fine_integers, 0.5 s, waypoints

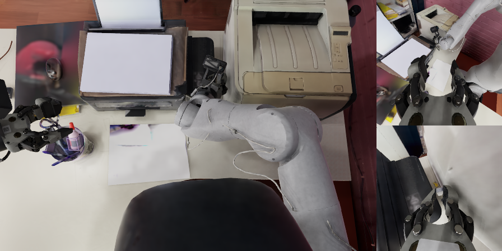R 565 -122 136, 76 -41 -50, -46 -89 4, 16. L 344 272 457, 38 -85 -36, -88 -46 16, 55. Camera 188 5 1017, 23 -1 -97, -4 -100 0
56503,-12196,13589,24489,-5594,13878,1566,34351,27224,45663,18863,-10047,11524,5533

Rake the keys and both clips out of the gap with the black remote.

56549,-12242,12705,24445,-5506,13672,0,34343,27212,45666,18849,-10044,11538,5567
